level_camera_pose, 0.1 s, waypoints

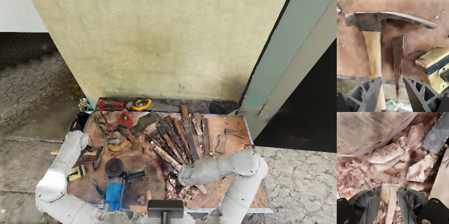R 74 1120 328, -17 98 9, 40 -1 92, 25. L -570 1057 508, -29 95 10, -3 10 -99, 32. Camera 1174, 1 77 64, 100 -1 0
R519780332483598509540499592025 L358764377471595510497510401032

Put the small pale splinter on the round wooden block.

R507779338484598509532496595019 L358764377471595511497510401033
